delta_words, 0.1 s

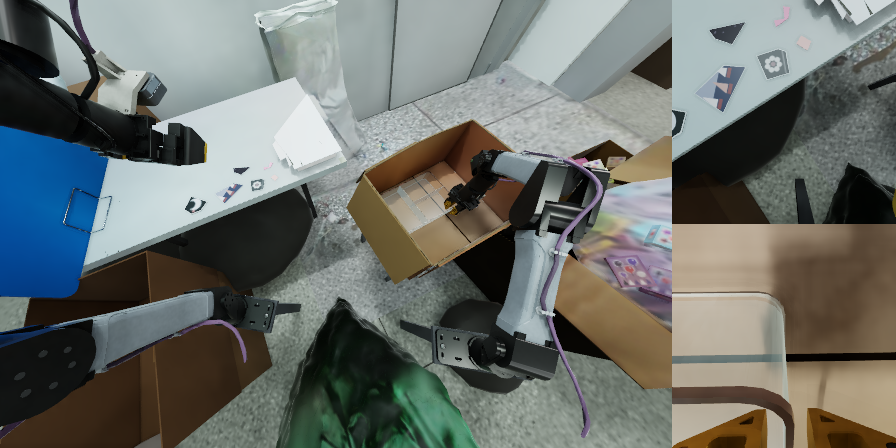R 412 685 347, -16 98 -11, 48 -2 -88, 13. L -316 251 264, 4 88 47, 99 2 -13, 93. Camera 559, -6 92 40, 100 6 0

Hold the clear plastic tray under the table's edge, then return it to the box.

R right 2 down 4 away 3 tipaway 1 tipright 1 close 13
